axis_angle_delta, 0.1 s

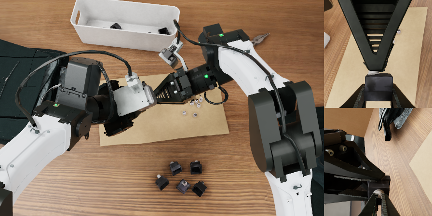R 385 32 135, -30 92 -26, 35 -15 -93, 7. L 371 65 132, 41 -59 -70, -91 -36 -23, 25. Camera 6 -7 910, 42 2 -91, 1 -100 -2

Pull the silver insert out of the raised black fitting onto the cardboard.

right position: 0.2 -0.5 0.0; rotation: 0.32 -0.91 0.25 0.2; gripper: 0.0
left position: -0.1 -0.1 -0.1; rotation: 0.15 0.47 -0.87 0.2; gripper: 0.0
